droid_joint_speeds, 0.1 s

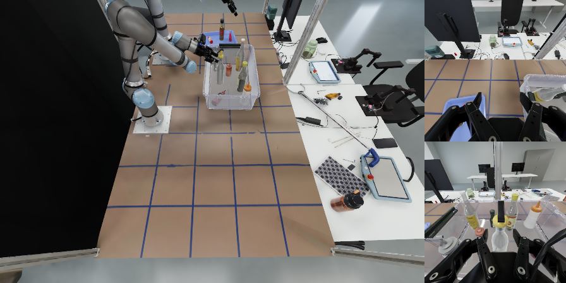R joints 131 -75 126 -196 -125 23, 461 4 230, 88 1 -47, 1 -100 0, 64. L joints -67 -87 -111 -35 76 18, 617 422 334, 64 1 -76, 1 -100 0, 88. Camera 436 -1116 995, -1 49 -87, 100 0 -1

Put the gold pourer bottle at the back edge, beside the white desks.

[-0.05, 0.08, -0.05, -0.05, 0.04, -0.03, 0.26, 0.00, 0.00, 0.00, 0.00, 0.00, 0.00, 0.00]
